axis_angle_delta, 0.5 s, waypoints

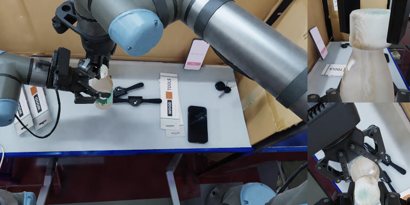R 365 33 271, 1 0 -100, 85 -53 1, 36. L 366 16 178, 0 -94 -34, -100 0 0, 58. Camera 0 -5 825, 43 -17 -89, -6 -99 16

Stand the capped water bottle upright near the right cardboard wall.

right position: 0.0 0.0 0.0; rotation: 0.87 -0.30 -0.39 0.1; gripper: 6.3
left position: 0.0 0.0 0.0; rotation: -0.17 0.81 -0.57 0.1; gripper: 1.8
